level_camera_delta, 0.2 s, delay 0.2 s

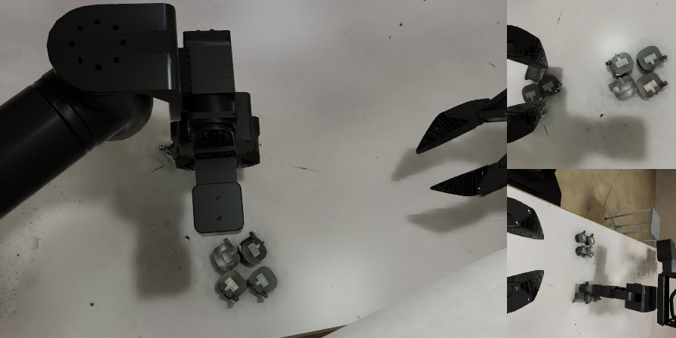R 203 680 227, -78 58 -22, -28 0 96, 41. L -45 766 260, -2 100 2, -100 -2 -7, 43. Camera 827, 0 95 31, 100 0 0

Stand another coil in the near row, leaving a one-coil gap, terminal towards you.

R500500500500500500499 L499502505501503501501
